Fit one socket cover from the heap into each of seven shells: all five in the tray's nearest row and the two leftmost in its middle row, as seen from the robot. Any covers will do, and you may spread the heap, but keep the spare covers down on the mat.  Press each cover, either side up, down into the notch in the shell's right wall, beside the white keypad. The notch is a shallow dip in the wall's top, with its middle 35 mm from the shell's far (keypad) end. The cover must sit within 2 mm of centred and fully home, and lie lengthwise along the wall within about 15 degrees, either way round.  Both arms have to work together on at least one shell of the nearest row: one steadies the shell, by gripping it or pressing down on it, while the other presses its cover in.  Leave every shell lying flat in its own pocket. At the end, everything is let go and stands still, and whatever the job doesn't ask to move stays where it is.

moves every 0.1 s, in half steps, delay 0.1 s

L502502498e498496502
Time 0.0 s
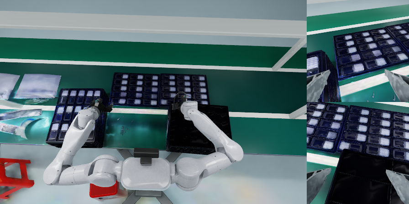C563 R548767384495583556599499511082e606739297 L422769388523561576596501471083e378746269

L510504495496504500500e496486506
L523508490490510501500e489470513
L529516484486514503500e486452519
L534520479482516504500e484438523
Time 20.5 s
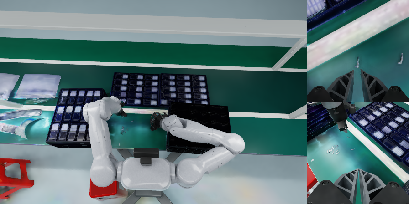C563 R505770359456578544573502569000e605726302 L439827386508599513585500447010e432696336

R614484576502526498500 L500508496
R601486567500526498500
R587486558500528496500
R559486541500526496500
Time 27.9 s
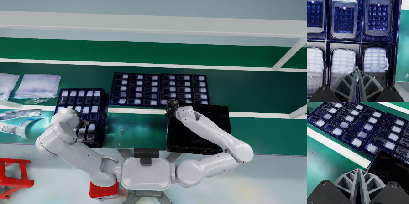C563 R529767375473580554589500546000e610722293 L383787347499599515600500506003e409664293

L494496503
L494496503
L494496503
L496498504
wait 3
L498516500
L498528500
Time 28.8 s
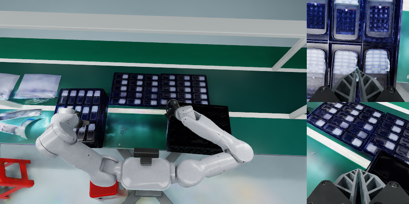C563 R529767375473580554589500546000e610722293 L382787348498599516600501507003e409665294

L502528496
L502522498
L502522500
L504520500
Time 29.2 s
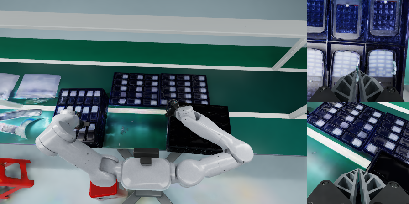C563 R529767375473580554589500546000e610722293 L382791347498599515600501507003e407666295

L504518498
L506514497
L504512498
L506516499
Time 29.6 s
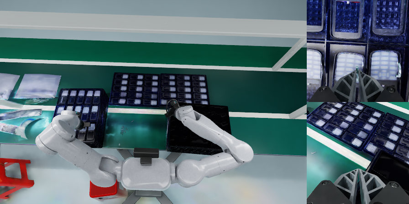C563 R529767375473580554589500546000e610722293 L381794347498599515600501507003e406668297

L508512497
L506510499
L504512498
L504510498
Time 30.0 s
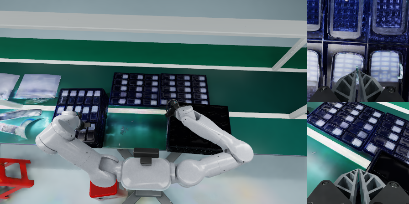C563 R529767375473580554589500546000e610722293 L382795347498599515600501507003e405669297

L504504498
L504504498
L504504498
L504504498
L504504498
L504504498
L504504498
L504504498
L504504498
L504504498
L504504498
L504504498
L502502498
L500498500
L496498500
L490500499
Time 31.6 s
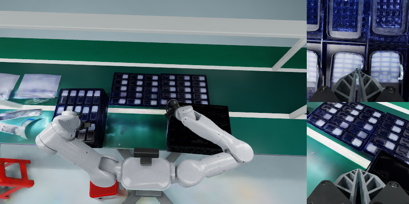C563 R529767375473580554589500546000e610722293 L381796347499599515600500507003e405669297

L488500499
L488500497
L488500497
L488500497
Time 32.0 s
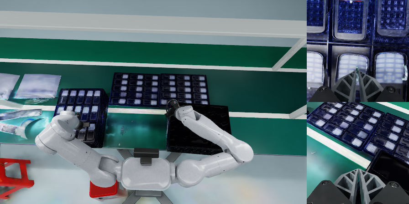C563 R529767375473580554589500546000e610722293 L379795348499599516600500506003e404669297

L490500497
L490500497
L492500497
L496502498
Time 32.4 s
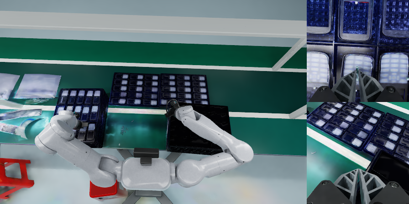C563 R529767375473580554589500546000e610722293 L377795348499599516600500507003e404670297

L500502496
L500502496
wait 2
L500486498
L500472498
L508456503
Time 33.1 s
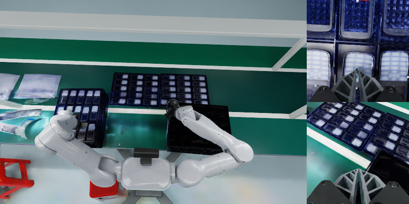C563 R529767375473580554589500546000e610722293 L377794347499599515600500507003e404669297

L516450501
L522468502
L522488502
L516498501
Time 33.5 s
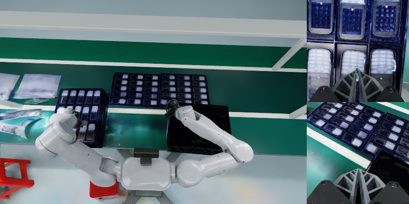C563 R529767375473580554589500546000e610722293 L380787347499599515600500507003e408665294

L506496504
L502496504
L502496504
L502498504
L502498504
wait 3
L508506501
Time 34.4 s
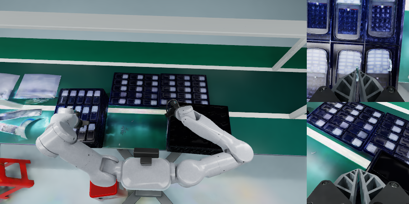C563 R529767375473580554589500546000e610722293 L382787347499599515600500507003e409664294

L514514501
L512520497
L504520496
L502518496
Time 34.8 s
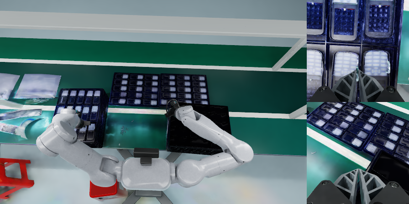C563 R529767375473580554589500546000e610722293 L383789347499599515600500507003e409665295

L502516498
L500516498
L500516498
L500514498
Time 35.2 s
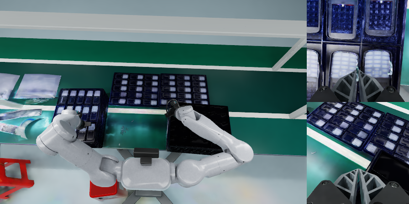C563 R529767375473580554589500546000e610722293 L384792347499599515600500507003e408666296

L500512498
L500508498
hold
hold
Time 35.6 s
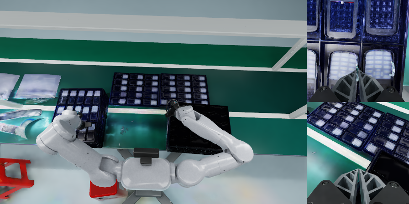C563 R529767375473580554589500546000e610722293 L384793347499599515600500507003e407667297

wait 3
L496500502
L494502501
L494502499
L494502498
L494508498
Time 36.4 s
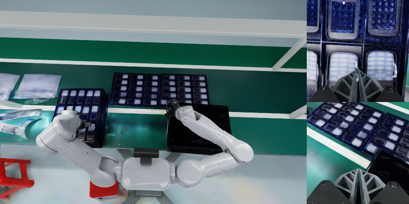C563 R529767375473580554589500546000e610722293 L383793348499599515600500507003e406667297

L496512496
L498510496
L498510496
L500510496
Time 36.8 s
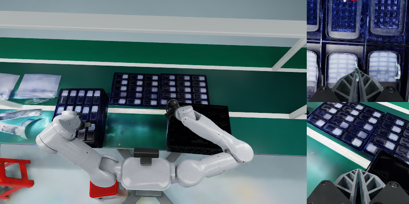C563 R529767375473580554589500546000e610722293 L382795348499599516600500507003e405668298

L500510496
L500506496
L502504496
L502504494
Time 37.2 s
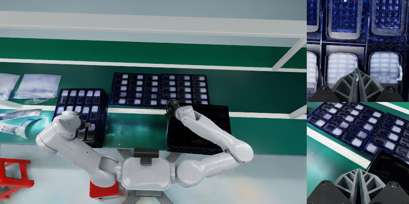C563 R529767375473580554589500546000e610722293 L382796348499599516600500507003e405669298

L502504494
L502504494
L502504494
L502504494
L502504494
L502504494
L502504494
L502504494
L502504494
L500500496
L500496498
L500498498498502500514
L500498498500502500507
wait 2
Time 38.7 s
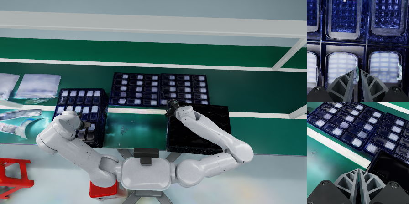C563 R529767375473580554589500546000e610722293 L382795348499599515600500506009e405669298

hold
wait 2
L500478500
L500456500
L533438515
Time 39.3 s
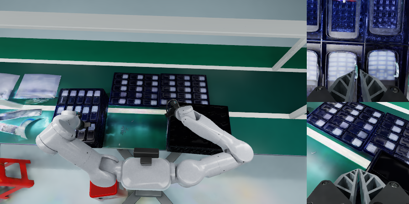C563 R529767375473580554589500546000e610722293 L382793347499599515600500506008e407667297

L566430526
L601444541502512500500
L617462546502522500500
L627478547500524500500
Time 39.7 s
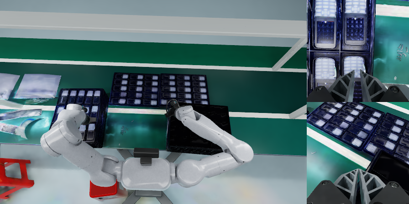C563 R529767375473580554589500546000e610722293 L397781353500599516600500502008e416661294

L627486547502524500500
L621520540500524500500
L615548540500524500500
L608576533500524500500
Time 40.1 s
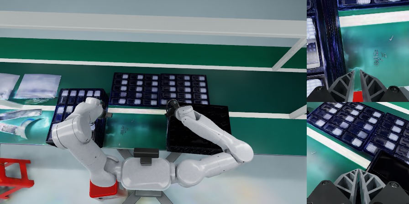C563 R529767375473580554589500546000e610722293 L422781363503598517599499486008e426660301

L598590532500524500500
L590602524498524500500
L584608525500524500500
L582612523498524500500
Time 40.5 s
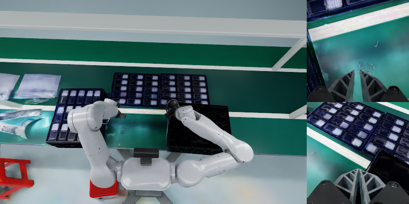C563 R529767375473580554589500546000e610722293 L441799370506598518595500470008e432669317

L581612521498524500500
L567602518500522500500
L555594513500522500500
L532568505500522500500
